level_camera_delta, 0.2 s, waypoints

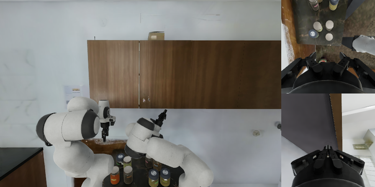R 242 325 1077, 53 -80 28, 25 -17 -95, 1. L -294 506 902, 1 100 2, 6 2 -100, 85. Camera 919, 0 14 99, 100 0 0

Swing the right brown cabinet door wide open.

R501472492498498502499
